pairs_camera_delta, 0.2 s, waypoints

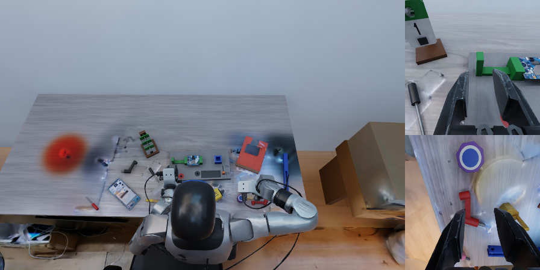R 231 259 979, -3 49 87, 10 -87 49, 33. L -142 151 1057, -3 -70 72, 100 -4 0, 27. Camera 1049, -2 -50 -87

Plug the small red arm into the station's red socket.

R: position x=+13 y=+14 z=+1 rotation rx=-1.2 ry=+1.2 rz=-0.2 grip=-1 | L: position x=+0 y=+0 z=+0 rotation rx=-0.1 ry=-0.1 rz=+0.0 grip=+1
